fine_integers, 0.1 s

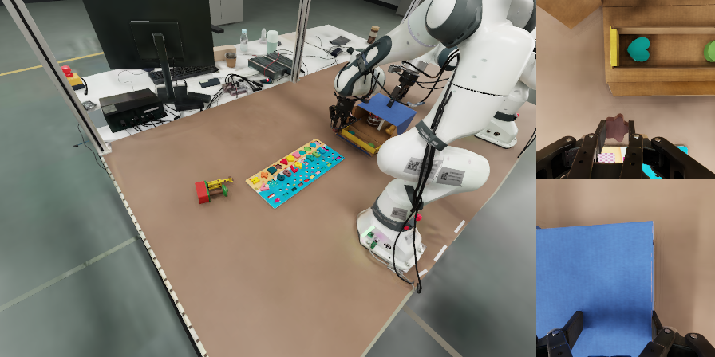R 366 -85 117, -1 23 -97, 4 -97 -23, 80. L 434 258 76, -1 0 -100, -100 -4 1, 30. Camera -58 1153 752, 48 -46 -75, -63 -77 8
36623,-8519,11725,-29128,-573,88,8006,43372,25824,7638,22571,-21769,-34,2996

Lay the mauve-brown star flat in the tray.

36559,-8603,11227,-29154,-600,152,8003,39933,21092,8235,22628,-21751,-48,0
